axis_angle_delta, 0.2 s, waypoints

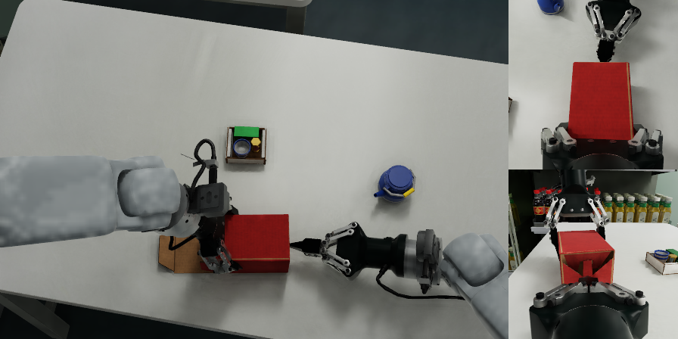R 455 -86 37, 10 96 -25, 99 -10 0, 0. L 450 -1 39, 4 -41 -91, -100 -8 0, 79. Camera 104 -50 1204, 38 3 -92, 7 -100 0

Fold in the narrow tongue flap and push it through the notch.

right position: 0.0 1.8 -0.4; rotation: 0.78 -0.61 0.14 0.4
left gripper: 6.9
